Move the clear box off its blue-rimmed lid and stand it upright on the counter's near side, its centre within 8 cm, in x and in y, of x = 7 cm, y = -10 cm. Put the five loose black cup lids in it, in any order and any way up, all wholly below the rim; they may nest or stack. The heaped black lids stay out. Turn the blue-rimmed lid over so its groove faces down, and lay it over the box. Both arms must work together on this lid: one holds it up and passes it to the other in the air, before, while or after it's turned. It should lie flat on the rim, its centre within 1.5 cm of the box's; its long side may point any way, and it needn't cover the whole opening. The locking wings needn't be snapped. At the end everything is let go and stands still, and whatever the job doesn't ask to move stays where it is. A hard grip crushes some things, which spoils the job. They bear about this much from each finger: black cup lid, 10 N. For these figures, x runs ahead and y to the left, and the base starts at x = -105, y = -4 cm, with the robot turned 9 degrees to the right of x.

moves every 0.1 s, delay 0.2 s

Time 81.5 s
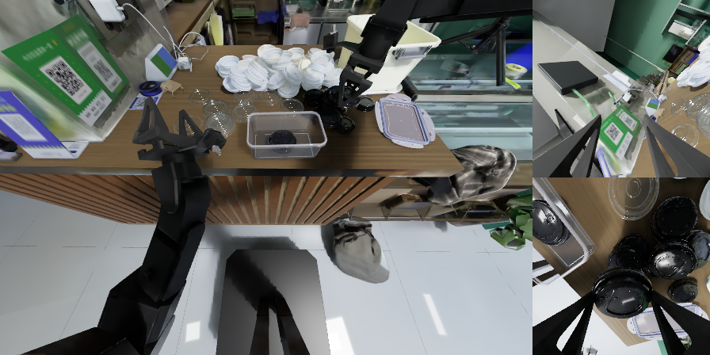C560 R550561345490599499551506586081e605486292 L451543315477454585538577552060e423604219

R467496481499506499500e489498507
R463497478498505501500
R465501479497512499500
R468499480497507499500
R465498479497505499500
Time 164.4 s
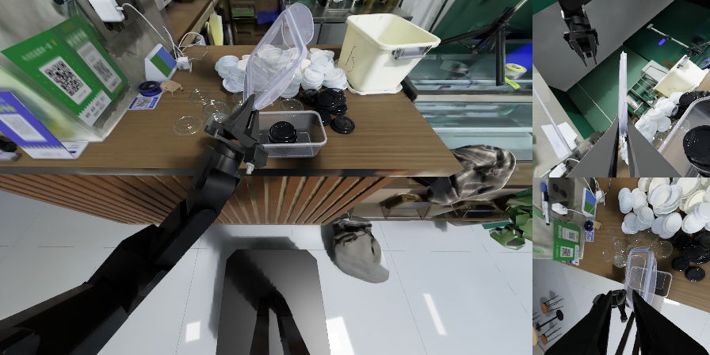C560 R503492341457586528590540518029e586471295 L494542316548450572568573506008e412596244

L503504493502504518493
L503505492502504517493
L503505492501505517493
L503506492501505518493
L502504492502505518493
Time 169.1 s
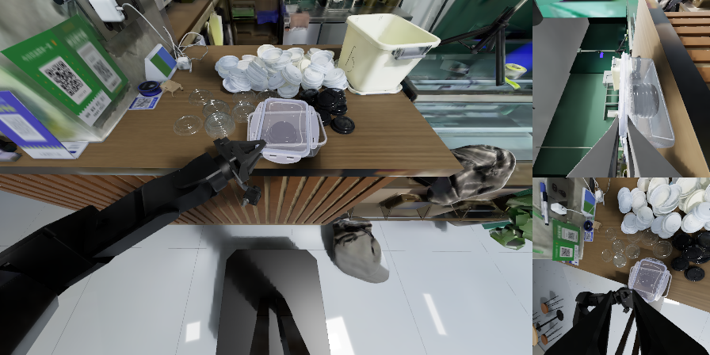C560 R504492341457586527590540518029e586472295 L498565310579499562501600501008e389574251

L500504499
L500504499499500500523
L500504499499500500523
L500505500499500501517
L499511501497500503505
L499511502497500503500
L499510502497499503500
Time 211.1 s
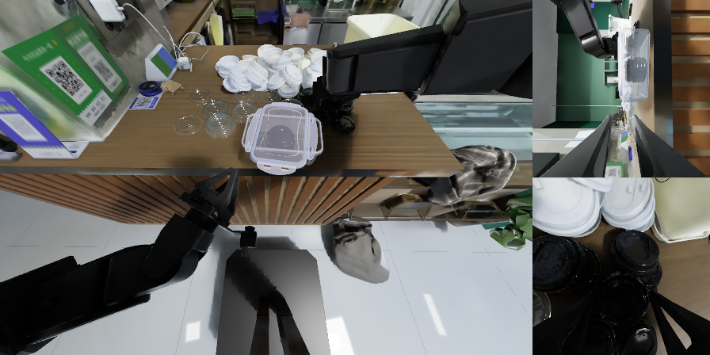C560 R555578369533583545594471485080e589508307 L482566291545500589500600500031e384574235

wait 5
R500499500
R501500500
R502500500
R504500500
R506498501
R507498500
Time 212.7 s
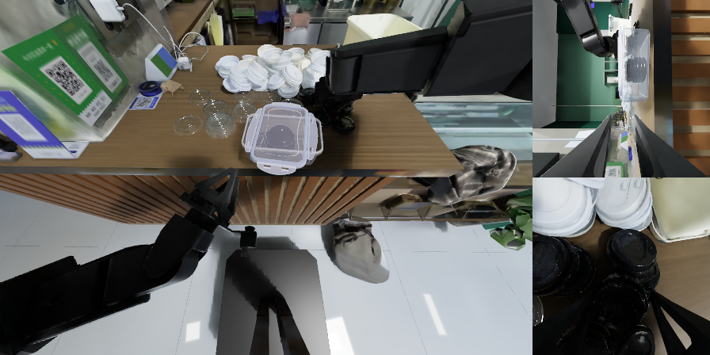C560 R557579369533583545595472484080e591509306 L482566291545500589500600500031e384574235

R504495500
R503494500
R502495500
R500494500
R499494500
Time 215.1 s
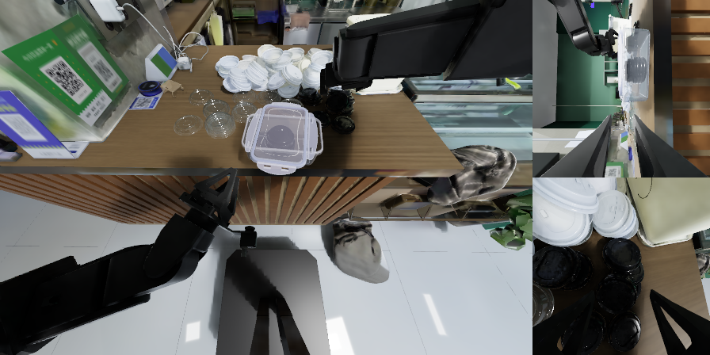C560 R558569369533582546595472484080e593502304 L482566291545500589500600500031e384574235

R526491500499498507492
R527494501499498508492
R522498500499497508492
R519505501499497509492
R518513500498497509492
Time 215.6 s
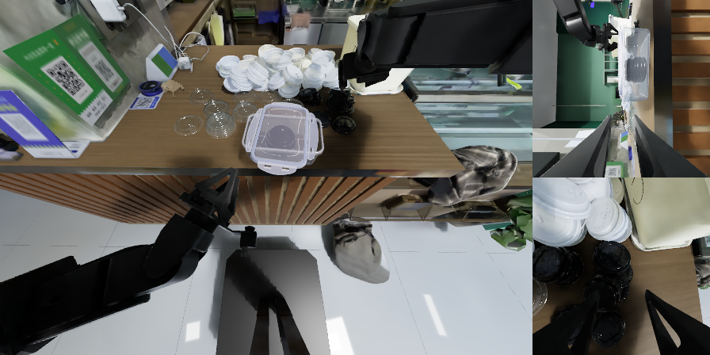C560 R567565369522586547598479492065e604500298 L482566291545500589500600500031e384574235

R517520499498498508492
R515519500498499507492e517520490
R513514502498500506492e513517492
R510508504499502504492
R509506504500502503492
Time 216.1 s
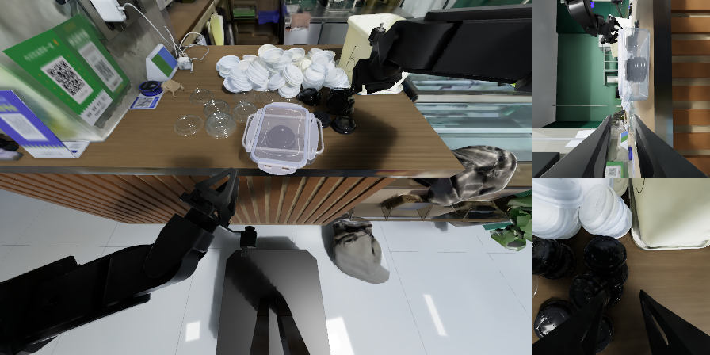C560 R573571368507588547600492501049e615505291 L482566291545500589500600500031e384574235

R507506503500501503492
R510509502499501503492
R511509502499501503492
R511508503499502504492
R510508502499502504492
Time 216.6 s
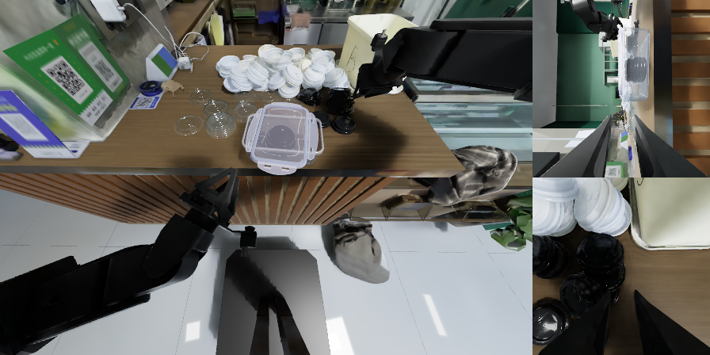C560 R575573369502588547600495504033e618509289 L482566291545500589500600500031e384574235

R508507502499502503492
R506504502499502502492
R504502503499502501492
R504502502499502501492
R503502502499502501494
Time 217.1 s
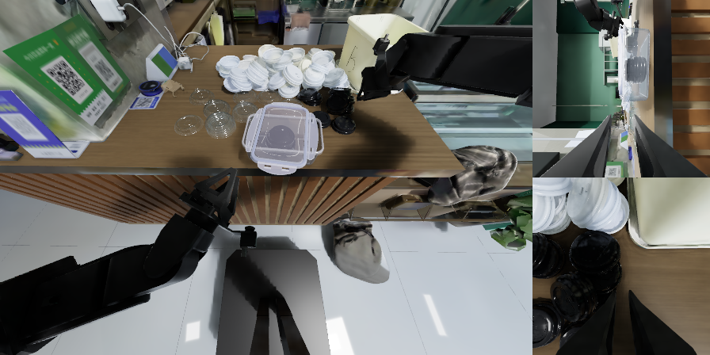C560 R577575369500588547600498505017e619510287 L482566291545500589500600500031e384574235

R503502502499502501495
R502501502499502501495
R500501501500501501495
hold
hold
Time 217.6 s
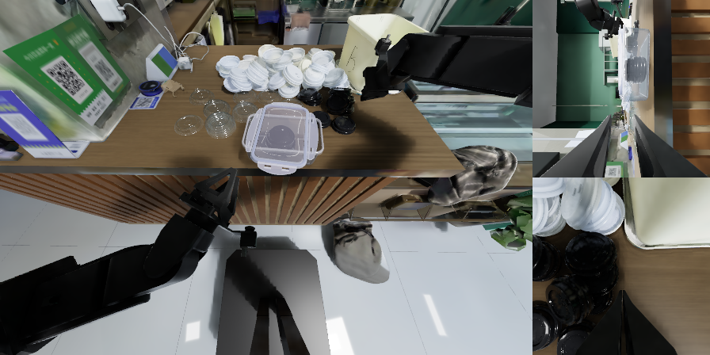C560 R578576369500589546600499503000e619510287 L482566291545500589500600500031e384574235

hold
R499498500500500500506
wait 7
R499502501
R499506502
R500511504
R500516505498500500500
R498514504
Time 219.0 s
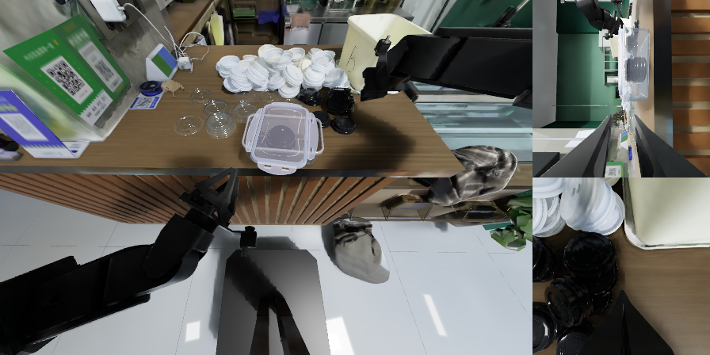C560 R579577370500588547600499502000e619511288 L482566291545500589500600500031e384574235

R498510503
R497508501
R496507500
R493505500
R492503500
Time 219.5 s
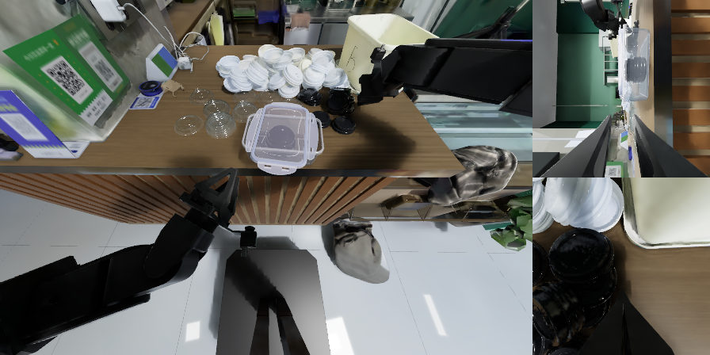C560 R579581371499589546600499502000e618513289 L482566291545500589500600500031e384574235

R492503500
R491503499
R490502499
R489502499
R488502499
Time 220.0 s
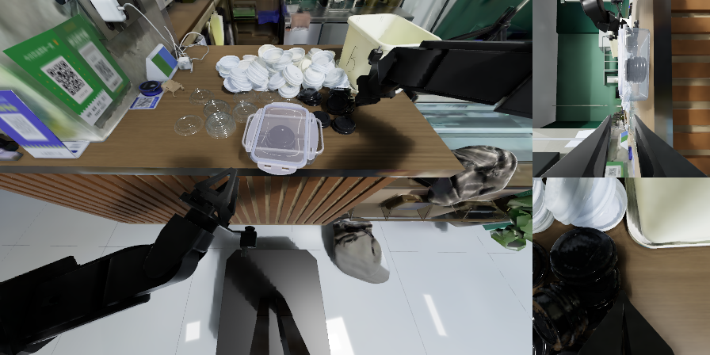C560 R577582371500589545600499502000e617514290 L482566291545500589500600500031e384574235

R489502498
R488502498
R487501497
R487501497
R488501497
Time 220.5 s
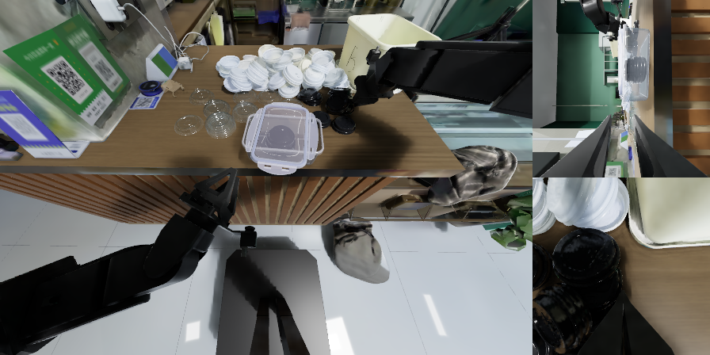C560 R576582371501589545600499500000e616514291 L482566291545500589500600500031e384574235

R490501498
R490501498
R490501498
R491501498
R493501498
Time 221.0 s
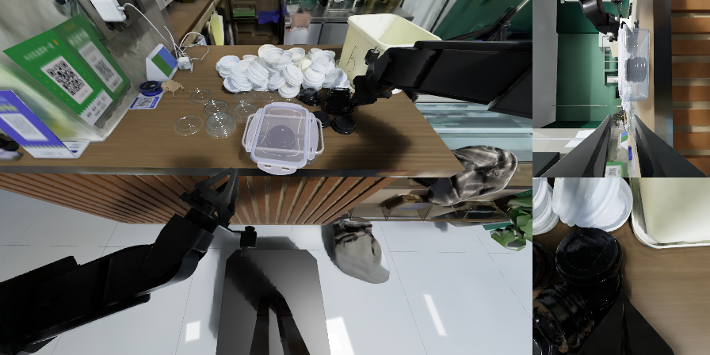C560 R575582371501589545600499501000e616514291 L482566291545500589500600500031e384574235

R497500499
R498500499
hold
hold
hold
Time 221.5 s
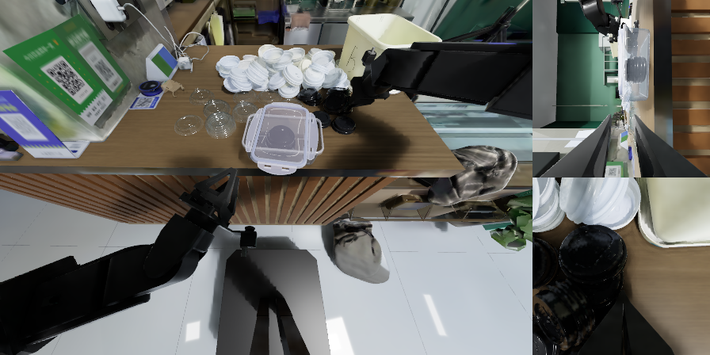C560 R573583370500589545600499502000e616514291 L482566291545500589500600500031e384574235

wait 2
R502497500
R503494500
R504484500
R505474501
R504463504501501500500
R504461504
R492468508500501500500
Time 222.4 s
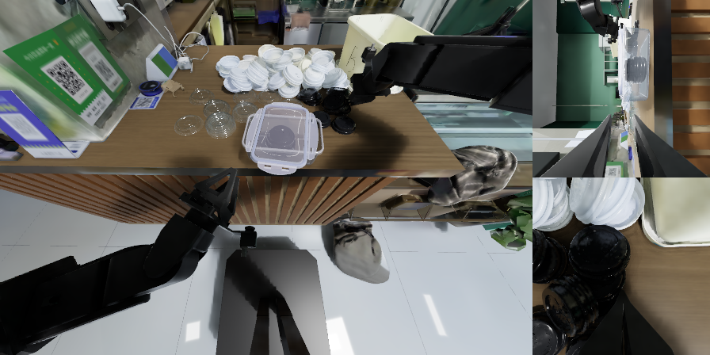C560 R572579370499590543600500504000e615512292 L482566291545500589500600500031e384574235

R479475511
R468484516500500500500
R468489519e473501521
R484492515e483503513
R486495516500503500500
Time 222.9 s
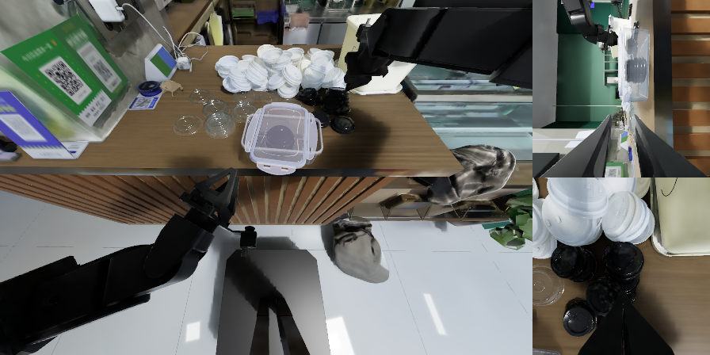C560 R561569372498591541600500505000e609507296 L482566291545500589500600500031e384574235

R483499515498503499500
R484497515
R481497514
R485498515500503500500
R486498514500503500500
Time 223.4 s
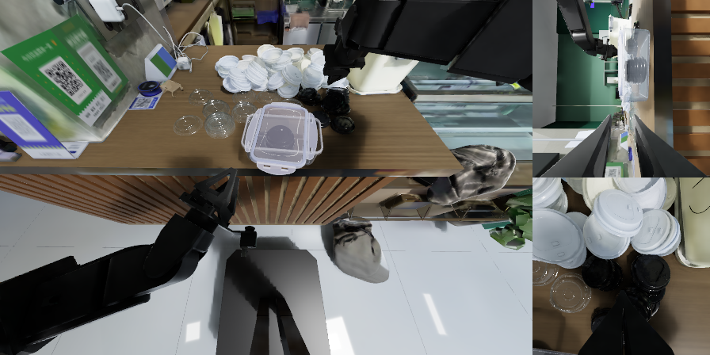C560 R548567378497591541600500506000e598507303 L482566291545500589500600500031e384574235

R487502511
R493506510499503500500
R496507510498503499500
R498504508499503499500
R501503508500503499500e493506503
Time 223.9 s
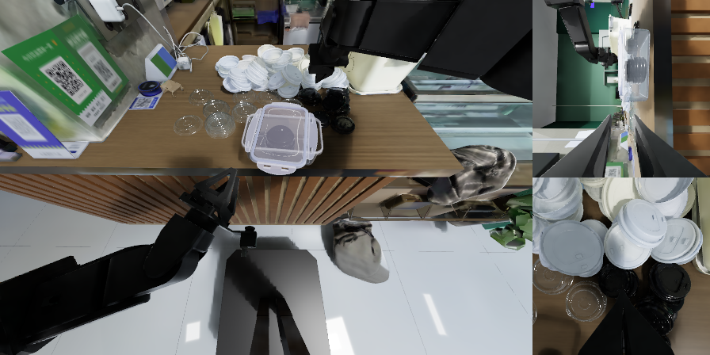C560 R539568382498592540600500505000e589509307 L482566291545500589500600500031e384574235

R503505507e496507502
R503506507
R502503506
R502502507500502500500
R502504507
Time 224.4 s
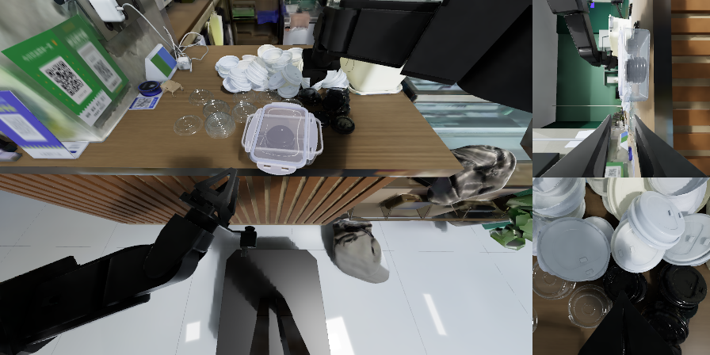C560 R536571383498592538600500504000e585511309 L482566291545500589500600500031e384574235

R504503507
R505500505
R507498505
R507497505
R507497505
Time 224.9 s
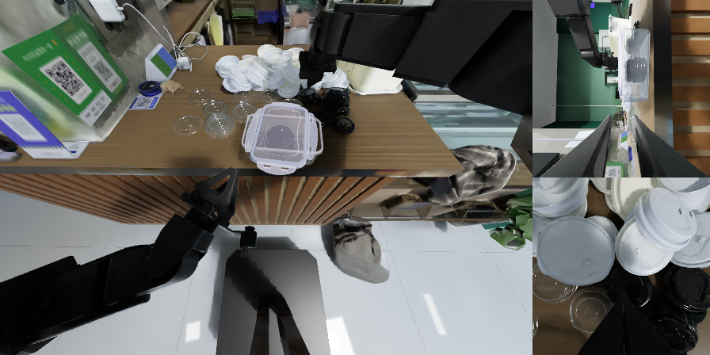C560 R534573383498593538600501504000e583512310 L482566291545500589500600500031e384574235

R507497505
R506498504
R504498503
R503498502
R502498501
R501498501
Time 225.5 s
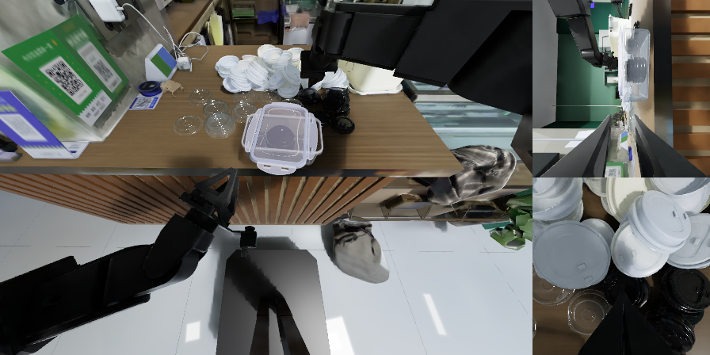C560 R536573384498593538600501502000e583512310 L482566291545500589500600500031e384574235

R501498501
R501498501
R501498500
hold
R500501500
R500503499
R500505499
R499508498
R499509497
R500508498
R499504498
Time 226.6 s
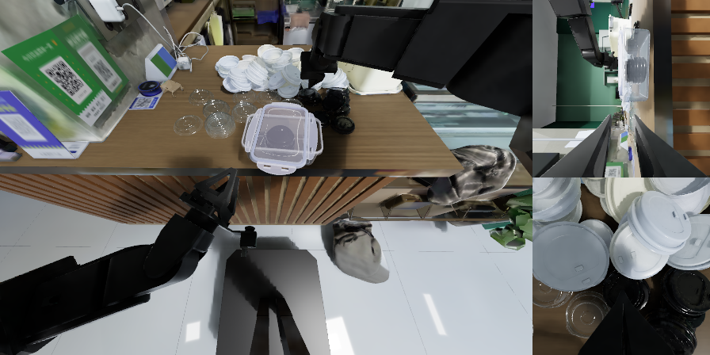C560 R536574385499592539600501502000e584513310 L482566291545500589500600500031e384574235

R500502498
R499502499
R499502499
R500502499
hold
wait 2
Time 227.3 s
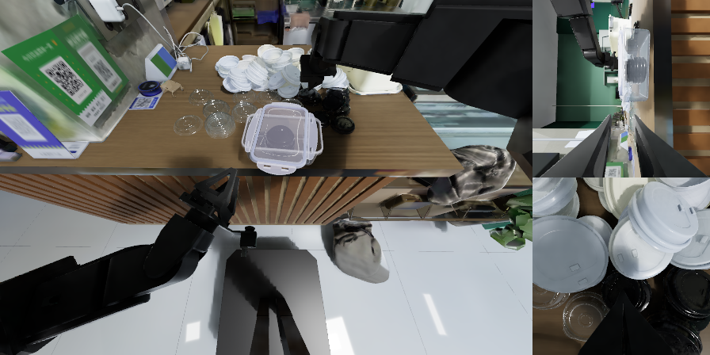C560 R536576384499592538600501502000e584514310 L482566291545500589500600500031e384574235

hold
hold
R499501500
R500501500
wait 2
R500504500
R500506500
R500506499
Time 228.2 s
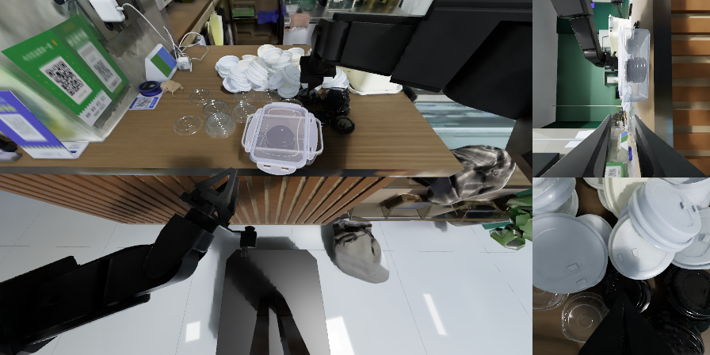C560 R536576384499592539600501502000e584514310 L482566291545500589500600500031e384574235

R500505498
R502505497
R503504496
R505504495
R506504494
R508504493
R510504493
R507504494
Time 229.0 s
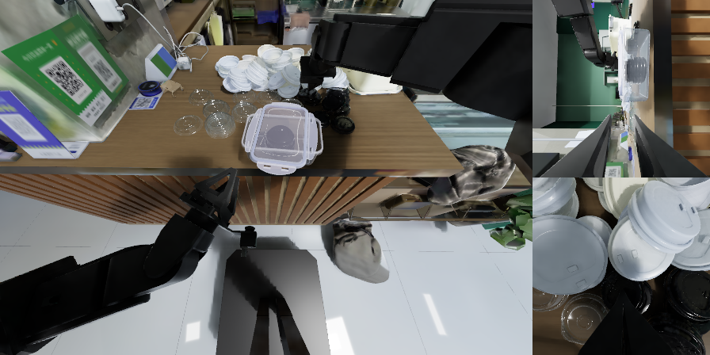C560 R536577384498592539600501502000e584515310 L482566291545500589500600500031e384574235

R505504495
R503503495
R503504495
R500500500500500500500
R500500500
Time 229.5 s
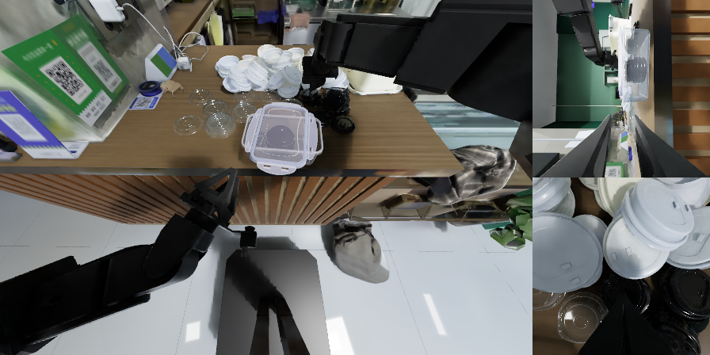C560 R538576384498592540600501502000e585515309 L482566291545500589500600500031e384574235

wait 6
R500496500500500500490
R499492500
R500477499500500500514
R500463498500500500507
R503450495502499500508
R508445491503499500500
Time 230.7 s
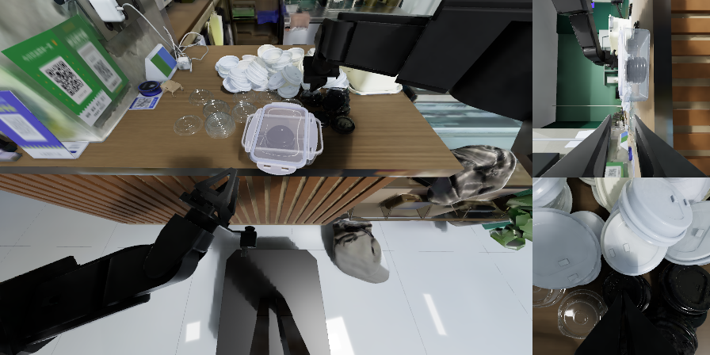C560 R538575383499593537600501501005e587513308 L482566291545500589500600500031e384574235

R518459484503499500514
R523473478502499500512
R524480476500498500507
R523483475500498500511e533495481
R523480476501498500511e532495480
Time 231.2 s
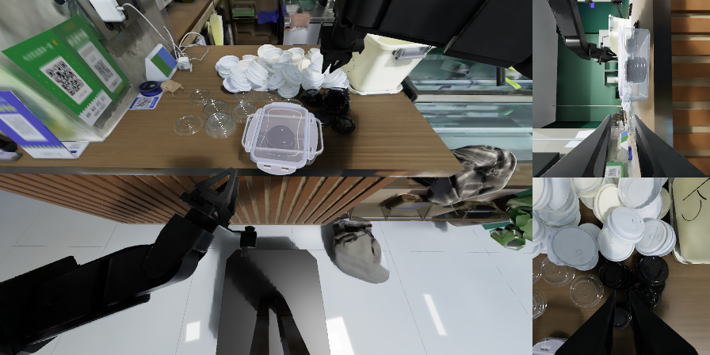C560 R546559376499592539600500500020e596504303 L482566291545500589500600500031e384574235

R522482477502498501506
R524484476502499501511
R524482475502498501510
R524480476502498501506
R525479477502499500511
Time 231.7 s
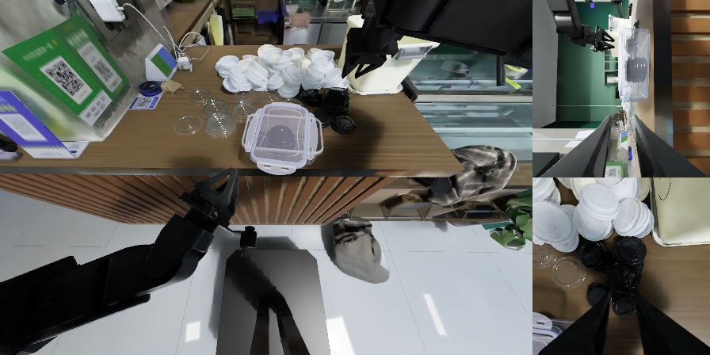C560 R559556364500593537600500501037e611504294 L482566291545500589500600500031e384574235

R524481476502499500511
R523482476502498500506
R525483475502499500511
R526483476502499500510
R523484478502499500506
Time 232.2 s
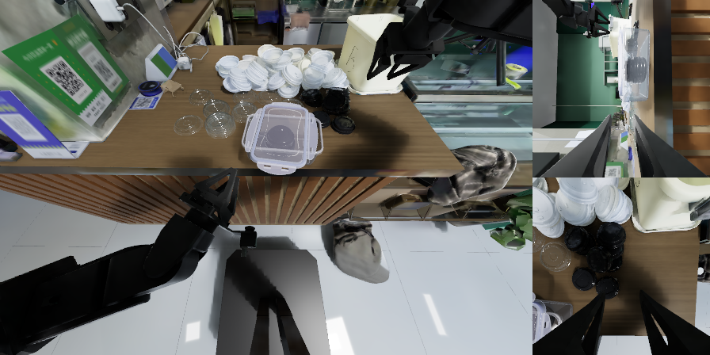C560 R572551353499593538600501501052e623502281 L482566291545500589500600500031e384574235

R515487486
R510488488502499500510
R510488488501498500510e508488483
R513488488501499500506e509488480
R512488490
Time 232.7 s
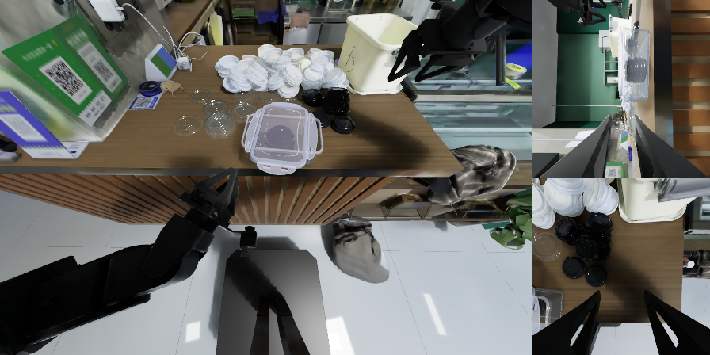C560 R581548345498593538600501501066e631501271 L482566291545500589500600500031e384574235

R507492492
R505492493
R505491493
R505491493
R505492493
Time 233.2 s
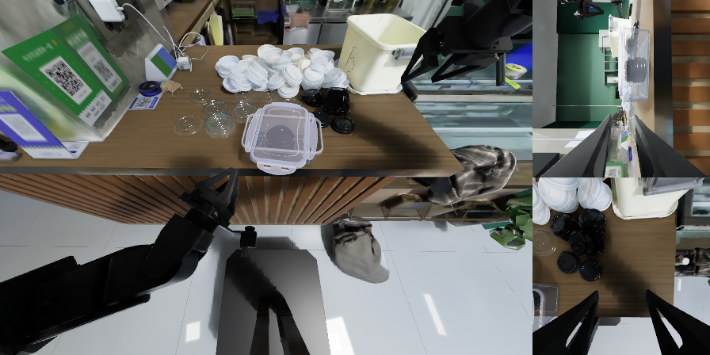C560 R586547341498592538600501501069e634499265 L482566291545500589500600500031e384574235

R505492494e503490490
R503492496e501490493
R500492498
R499494499
R499495498
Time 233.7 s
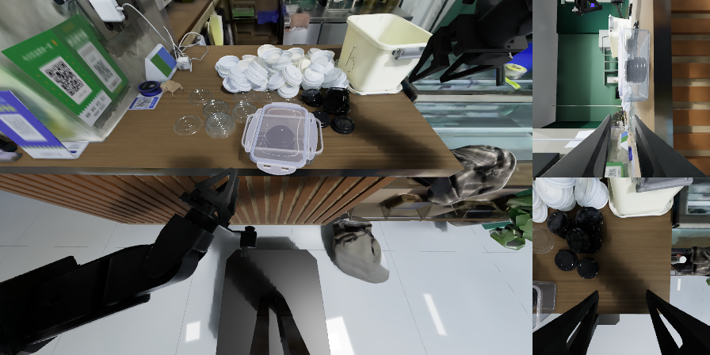C560 R588546339499592538600501501069e635497261 L482566291545500589500600500031e384574235

R499494499
R499495499
R500496499
R500498499
hold
hold
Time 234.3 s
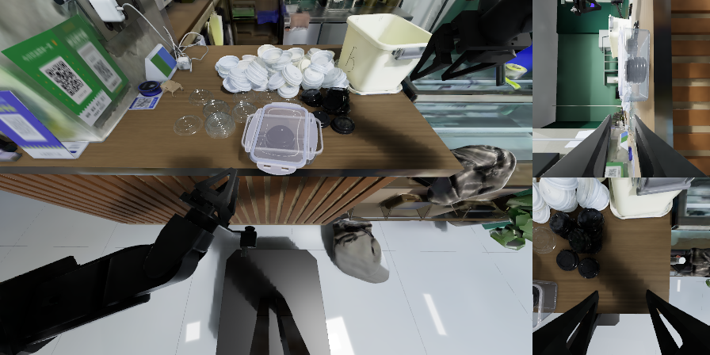C560 R588545339499592539600501502069e635497261 L482566291545500589500600500031e384574235

hold
hold
hold
hold
hold
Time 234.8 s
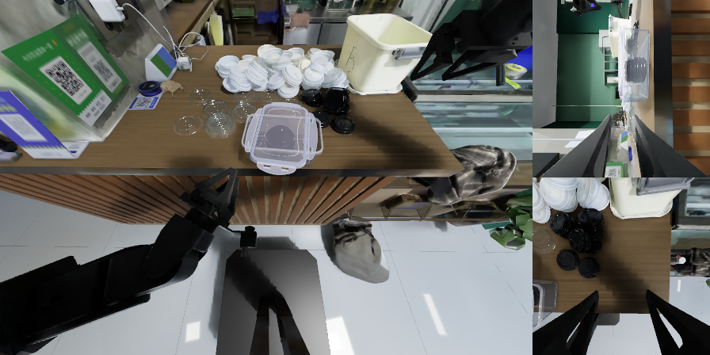C560 R588545339498592539600501502069e635497261 L482566291545500589500600500031e384574235

hold
hold
hold
hold
hold
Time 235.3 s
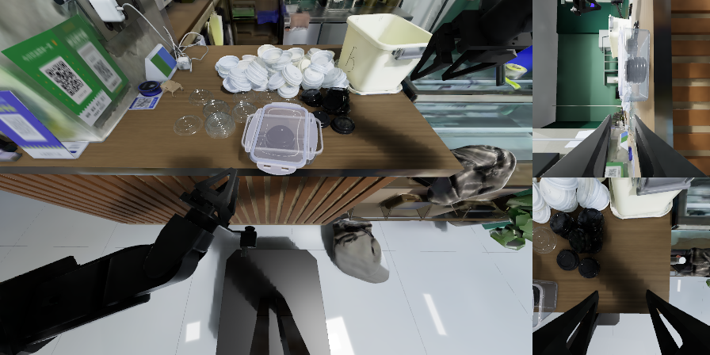C560 R588545339498592539600501502069e635497261 L482566291545500589500600500031e384574235

done
